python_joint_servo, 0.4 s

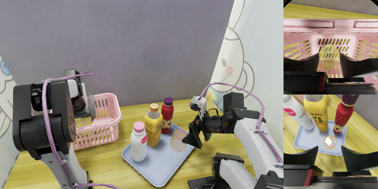R joints -21 35 25 -49 -54 -54, 175 -168 112, 58 64 -50, 75 -66 2, 87. L joints 4 88 59 -32 0 -2, 343 254 87, 48 4 -87, 10 -99 1, 70. Camera -237 92 635, 79 -14 -60, -18 -98 0
right.servo_j([-0.373, 0.605, 0.443, -0.853, -0.941, -0.939])
right.gripper.move(0.087)
left.servo_j([0.063, 1.541, 1.037, -0.559, -0.008, -0.033])
left.gripper.move(0.070)

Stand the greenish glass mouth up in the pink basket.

right.servo_j([-0.363, 0.610, 0.436, -0.837, -0.939, -0.927])
left.servo_j([0.060, 1.542, 1.029, -0.552, -0.013, -0.038])
left.gripper.move(0.030)
